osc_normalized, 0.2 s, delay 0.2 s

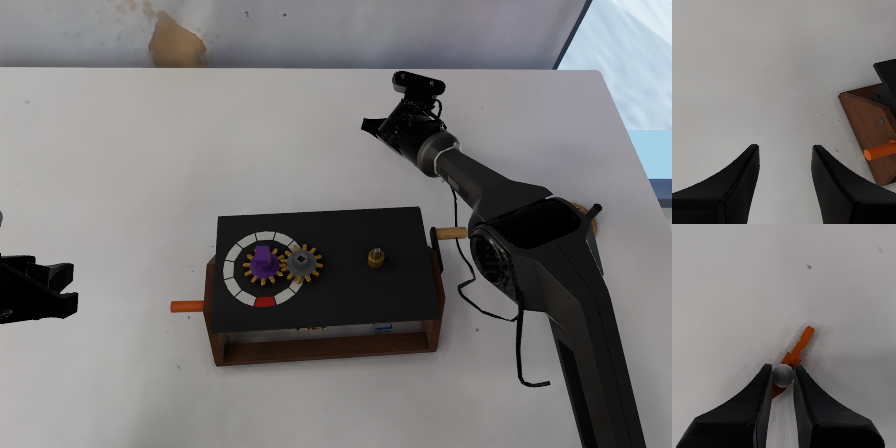R 585 -157 26, 60 -22 -77, -35 -94 0, 15. L 241 311 197, 64 -15 -75, -22 -98 0, 39. Camera 2 4 683, 52 -3 -85, -2 -100 2

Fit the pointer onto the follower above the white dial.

[0.001, 0.000, -0.007, 0.000, 0.000, 0.000, 0.86, 0.000, 0.000, 0.000, 0.000, 0.000, 0.000, 0.19]
